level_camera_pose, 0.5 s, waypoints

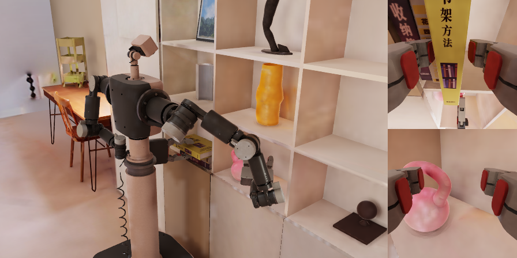R 331 745 1601, 20 0 98, 98 3 -20, 106. L -14 793 1849, 93 5 35, 5 -100 -1, 66. Camera 895, 0 34 94, 100 0 0
R583686650520500598598503480106 L497698712593505535505400499066

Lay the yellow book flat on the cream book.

R582686650520500598598503480106 L482696705594508534509400500068
